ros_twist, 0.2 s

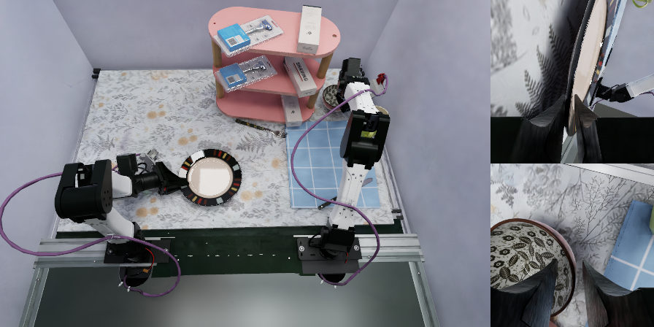R 537 -439 48, 36 -50 -79, -93 -27 -25, 27. L 228 171 18, 39 -83 -40, 17 -36 92, 9. Camera -186 -13 970, 46 -3 -89, -2 -100 2

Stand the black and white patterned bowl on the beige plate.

right_twist: {linear: {x: -0.002, y: -0.001, z: 0.001}, angular: {x: -0.01, y: -0.01, z: -0.03}}
right_gripper: {position: 0.000}
left_twist: {linear: {x: 0.000, y: 0.000, z: 0.000}, angular: {x: 0.00, y: 0.00, z: 0.00}}
left_gripper: {position: 0.000}
